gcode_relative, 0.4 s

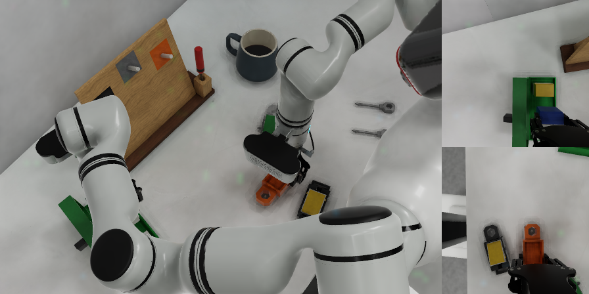R 239 -21 33, 0 0 -100, 100 5 0, 43. L 389 254 79, -2 1 -100, -16 -99 -1, 48. Camera -31 463 1079, 33 -37 -87, -75 -66 0

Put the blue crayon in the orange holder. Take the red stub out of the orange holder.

T1 G91 G1 X0.3 Y0.0 Z-3.8 A0.0 B0.0 C0.0 S30.3
T2 G91 G1 X0.0 Y0.0 Z0.0 A0.0 B0.0 C0.0 S35.6
